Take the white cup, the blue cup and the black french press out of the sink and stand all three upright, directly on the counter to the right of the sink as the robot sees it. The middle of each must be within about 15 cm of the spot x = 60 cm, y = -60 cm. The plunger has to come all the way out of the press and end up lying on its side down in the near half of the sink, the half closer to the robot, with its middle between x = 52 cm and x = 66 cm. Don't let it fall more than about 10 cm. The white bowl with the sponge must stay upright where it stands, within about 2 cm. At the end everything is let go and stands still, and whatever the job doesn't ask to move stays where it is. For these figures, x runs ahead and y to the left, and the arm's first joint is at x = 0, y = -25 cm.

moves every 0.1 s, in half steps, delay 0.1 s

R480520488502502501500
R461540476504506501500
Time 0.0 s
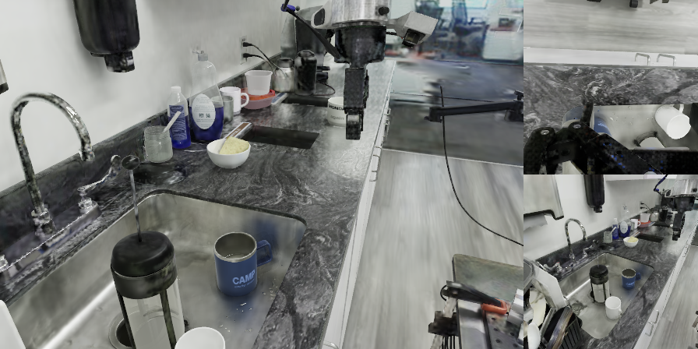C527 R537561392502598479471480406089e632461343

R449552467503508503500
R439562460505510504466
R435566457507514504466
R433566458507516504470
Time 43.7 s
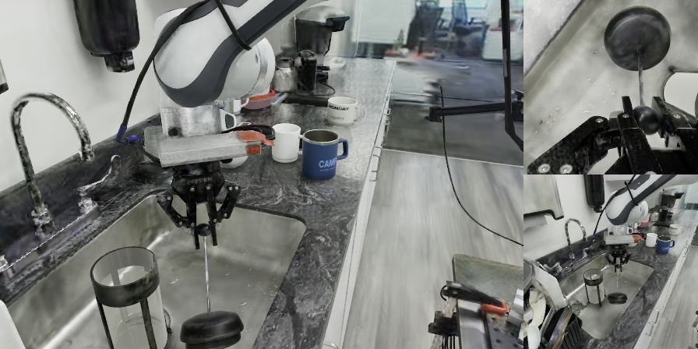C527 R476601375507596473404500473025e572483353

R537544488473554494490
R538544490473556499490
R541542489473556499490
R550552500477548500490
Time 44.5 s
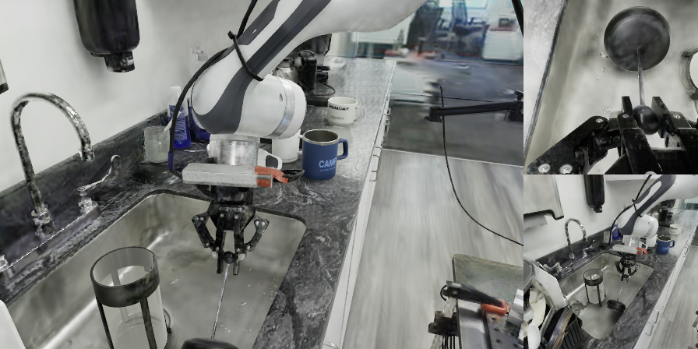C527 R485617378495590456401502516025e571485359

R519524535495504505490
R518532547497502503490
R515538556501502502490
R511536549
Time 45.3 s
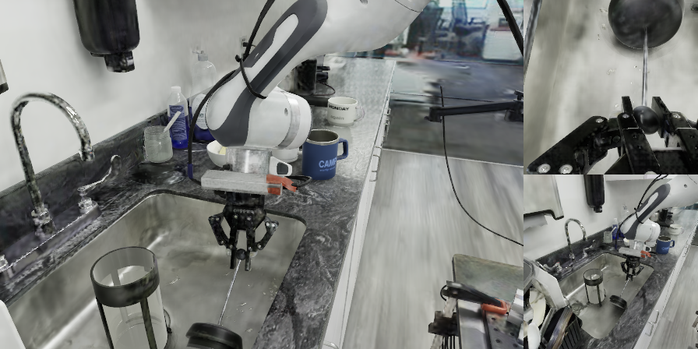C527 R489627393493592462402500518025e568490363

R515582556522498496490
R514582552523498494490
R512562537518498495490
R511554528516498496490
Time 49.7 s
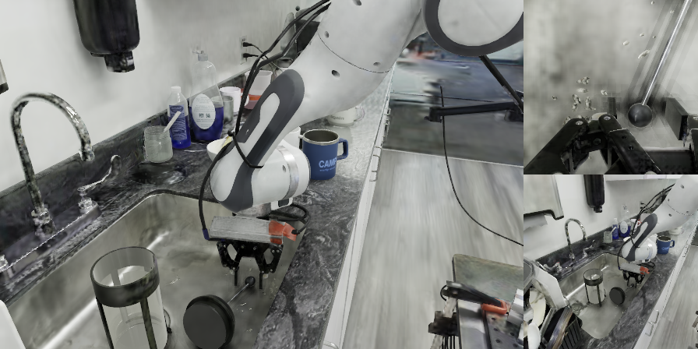C527 R492650406497598483402500517051e558503363

R499472504
R498444506
R487412496502494499500
R476390483505490497500
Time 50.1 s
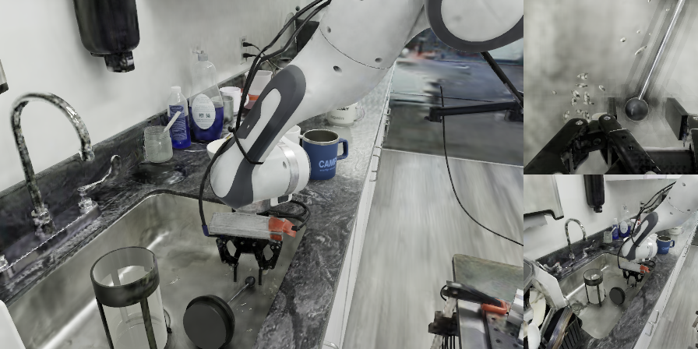C527 R491645407497599484401499516051e560500361

R459382461509480496500
R449384446514470496500
R447390439518462497500
R448396442520458497500
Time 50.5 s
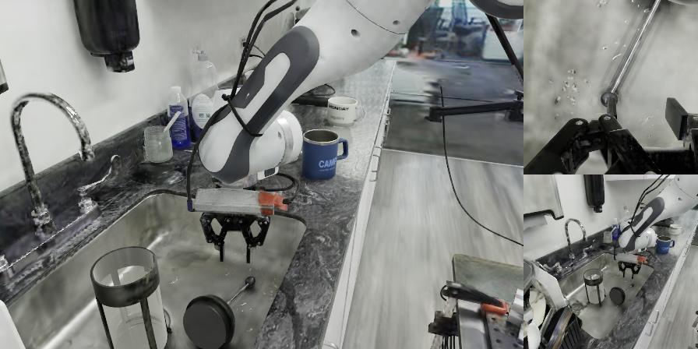C527 R482627402498600492400499501051e564492355

R452398449521456498495
R454398456523456498495
R451400459523456500500
R448402456522456502500
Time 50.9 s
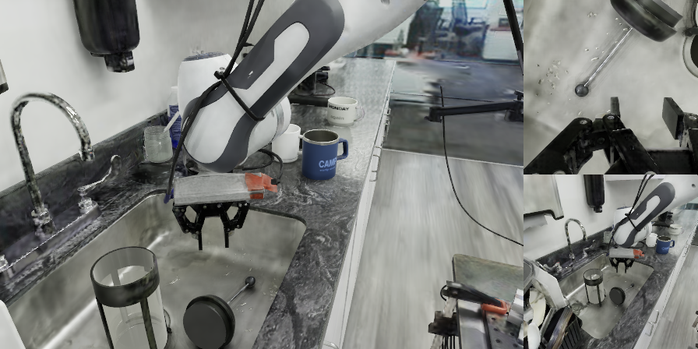C527 R473612394498600504403499477046e568486347

R443414453520456504500
R438426449520456504500
R433444450517458505500
R427458450517458505500
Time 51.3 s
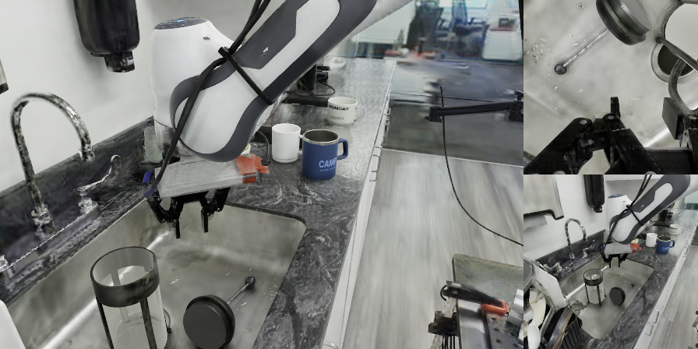C527 R465599385493599513410499457046e571482342

R422470451517460507500
R417478449518460509500
R413488446518460511500
R410496443516462511500
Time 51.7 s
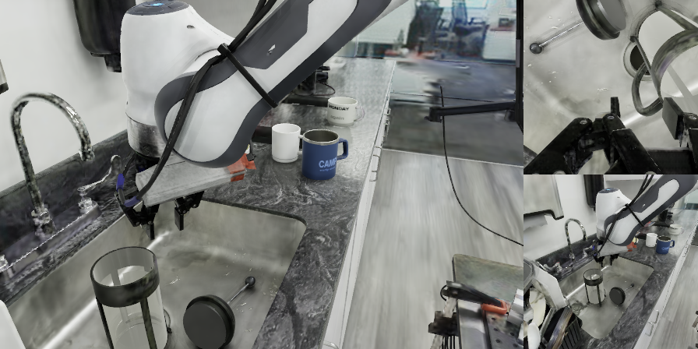C527 R456594376485597519420499441046e571482338

R408502445516462511500
R410506450512468508500
R416510457511476505500
R424512466507482504500
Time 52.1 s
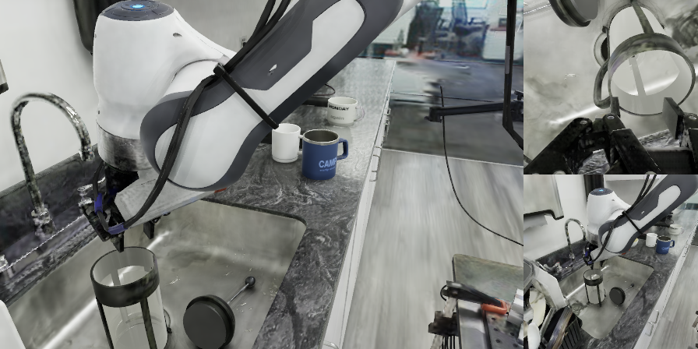C527 R447593367477595522430499429046e569484335

R433512473507486504500
R440512479505488504500
R447512483505490504500
R455512489504490501500
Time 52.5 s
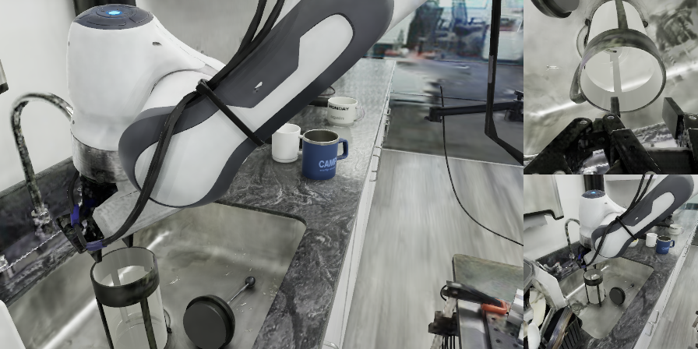C527 R441593362474594522433499426046e567487333

R459512490504492501500
R461512491504494501500
R462514489502494501500
R462514487
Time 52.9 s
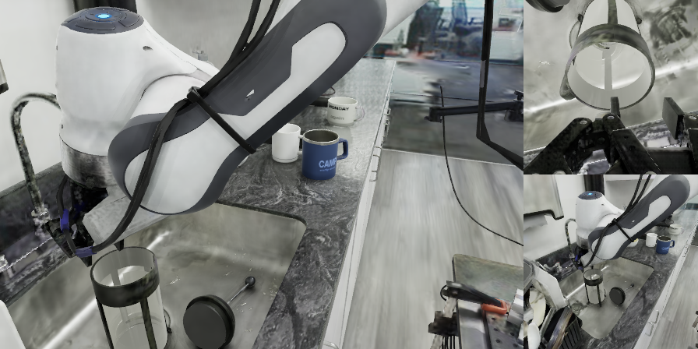C527 R439593361473594523434499425046e565488333

R464514488
R469514491
R472514496
R476512497
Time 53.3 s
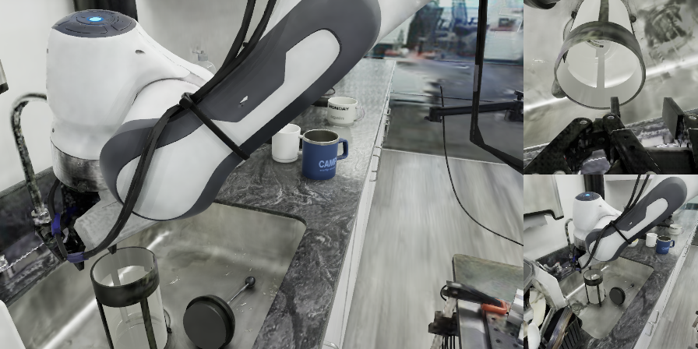C527 R437593359472593523435499424046e564489332

R480512498
R480512498
R482512499
R484510499
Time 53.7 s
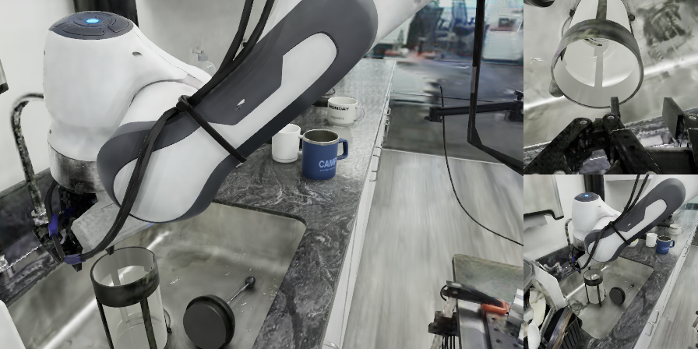C527 R435594359472593523435500424046e563490332

R487508501
R492504500
hold
hold
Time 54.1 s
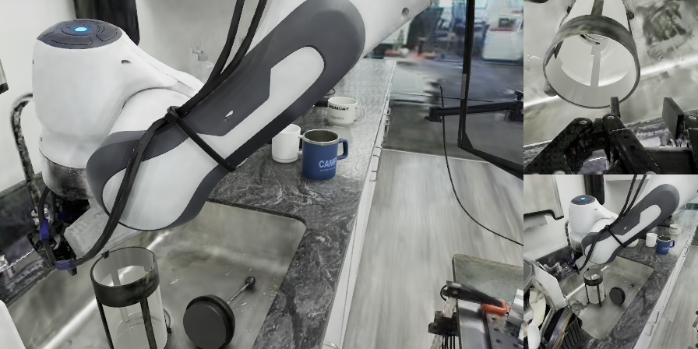C527 R434595359473593524436501423046e562492332

R502498499
R504498499
R505498497
R505498497
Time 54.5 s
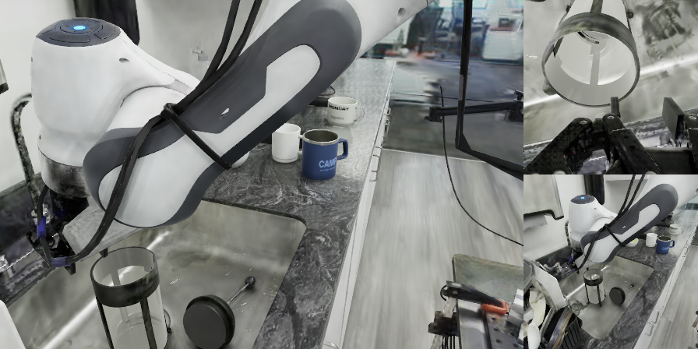C527 R433595360473593523436500423046e562493332

R505498497
R504498499
R504498499
R504498499
R504498499
R504498499
R504498499
R504498499
R504498499
R506500500
R504500499
R504500499
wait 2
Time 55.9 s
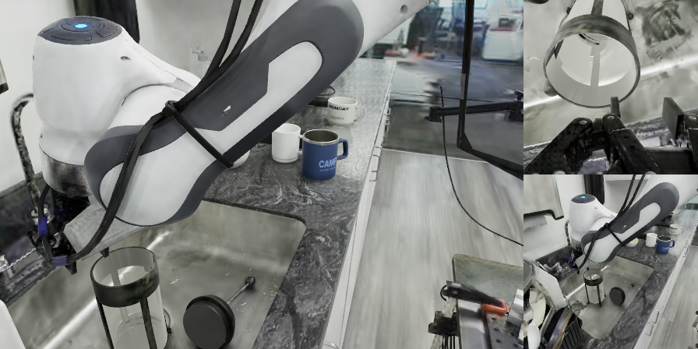C527 R434595359473594523436500424046e562492332

hold
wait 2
R500530500
R502560501
R499570502
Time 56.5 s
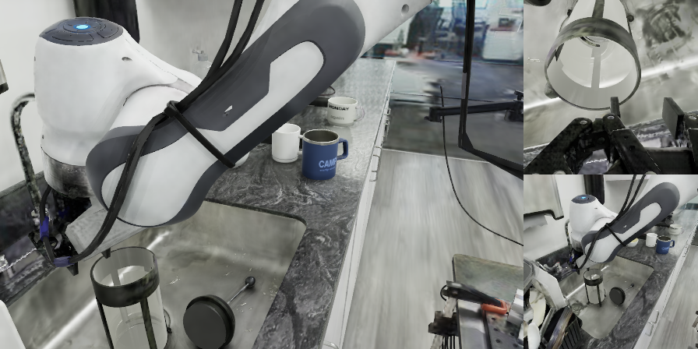C527 R435597359474594522436500423046e562493332

R493574504
R486574504
R484564504
R482558503
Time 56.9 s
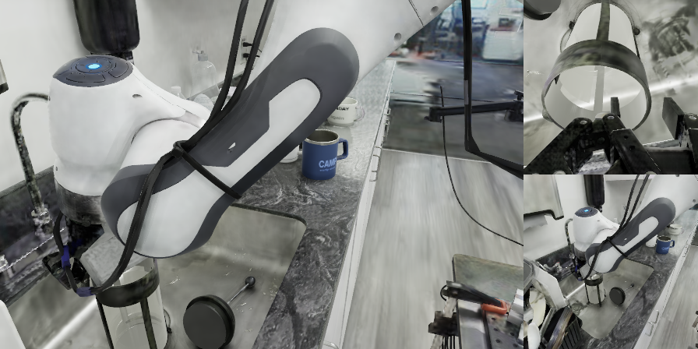C527 R437606359475594522436502423046e560495332

R480542505500502506460
R480532505500502506460
R480520505500502506460
R480512505500502506468
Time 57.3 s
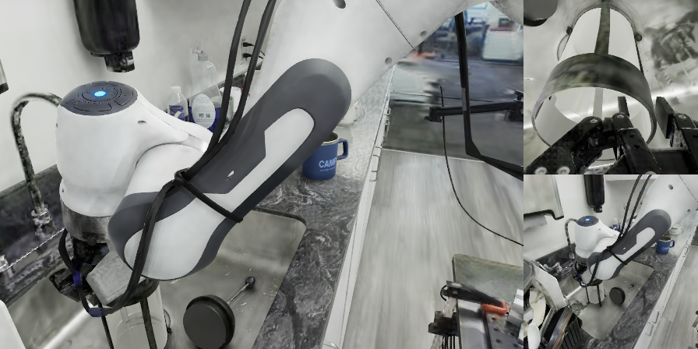C527 R437611359475594523437502423022e558497331

R480510505500504506479
R482510505501504504488
R484510504501504504493
R484510504501502504493
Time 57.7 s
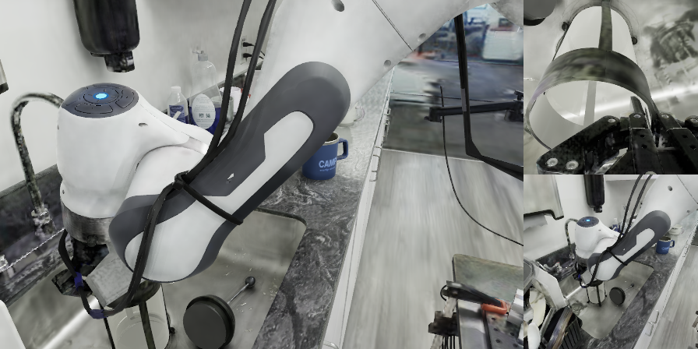C527 R436611359474594523436501423008e558498331

R484510504501502502493
R490510506
R494486515
R497462524
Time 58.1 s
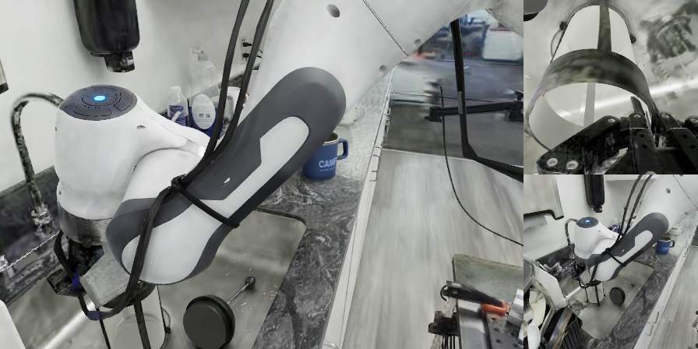C527 R434611359472593523436500424008e557499332

R500432550
R501402571
R508376588
R518358597499496496493
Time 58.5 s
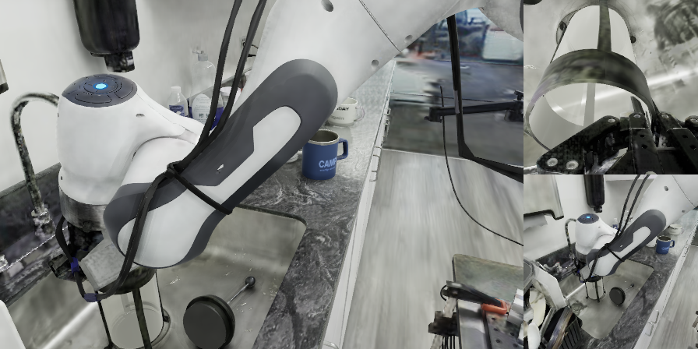C527 R432606368472593524434499425008e558498335

R538356592499494496493
R553362584497494495493
R572380568498494493493
R586396556498494493493
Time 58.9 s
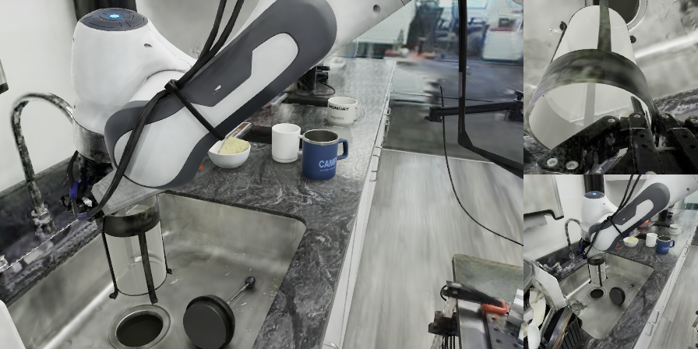C527 R434589384471592525434499425008e562491341

R596414548498494493493
R604424544498494493493
R606430543498494493493
R608434545497492495493
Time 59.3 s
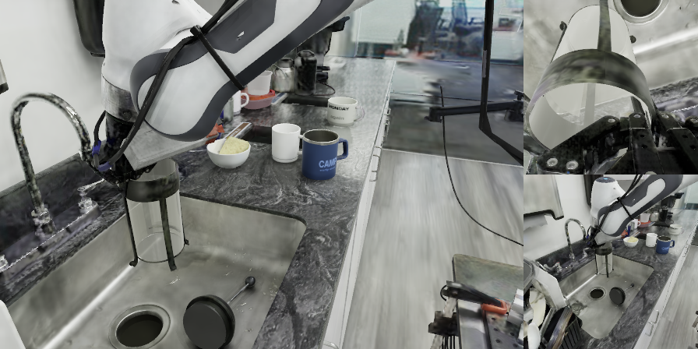C527 R443581393472593525433500426008e569484344

R607436547497492495493
R607438549499492498493
R604440550499492498493
R600444549498492499493
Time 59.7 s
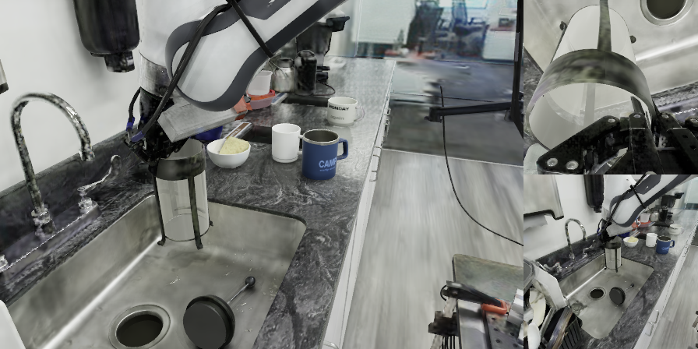C527 R454576403473593525433500426008e576478347

R598446549498492499493
R596448550498492499493
R593450552498492499493
R590450550498492501493
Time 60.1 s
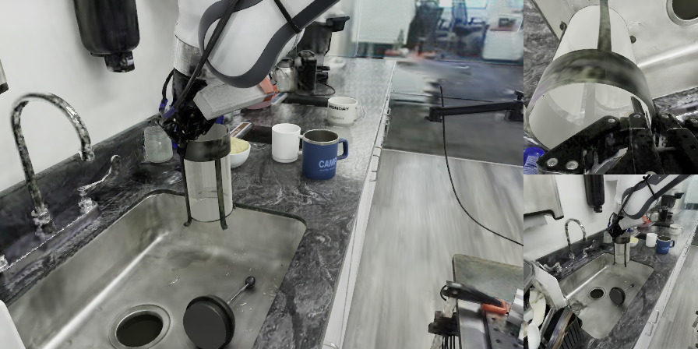C527 R465572414474593525433501426008e583474349

R588452550498492501493
R587454552498492501493
R585454551499492502493
R583456553499490502493
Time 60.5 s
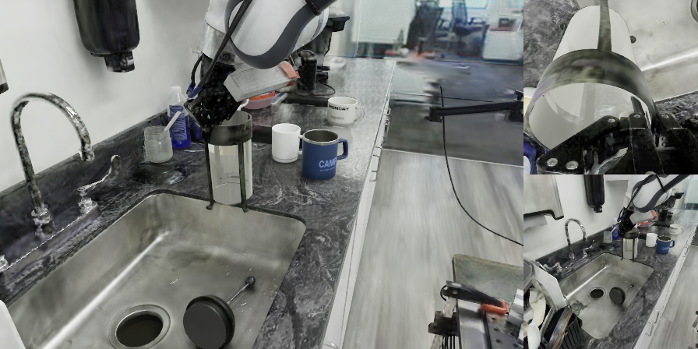C527 R475569425475594525433501426008e588471352

R581458552499490504493
R579458552497492503493
R576462553497492503493
R576464555498492501493
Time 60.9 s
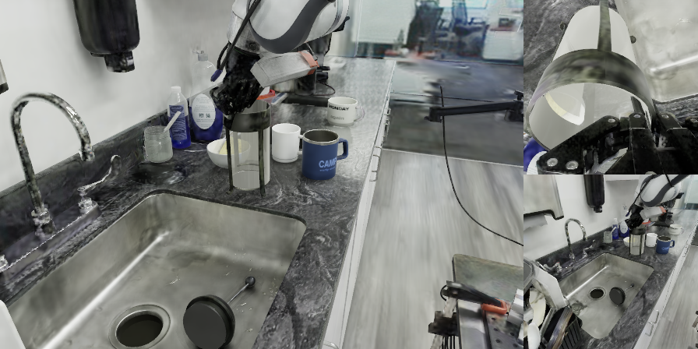C527 R485567436474593525433501426008e592470354

R573468552498492501493
R554472528498492501493
R544488515498490501493
R534502504498490501493
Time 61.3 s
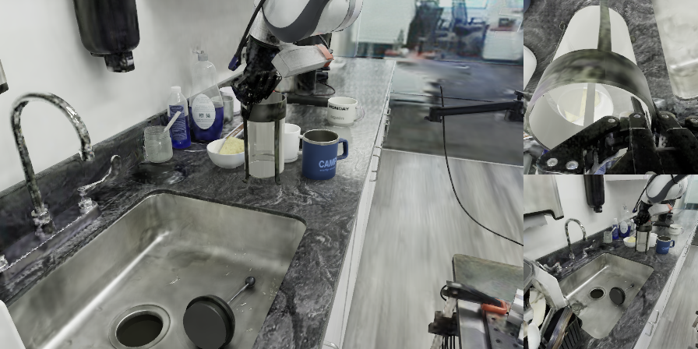C527 R492566446474593525433501426008e594469357

R526504495498490501493
R521508493499492502493
R513510491501492502493
R509510490501492502493
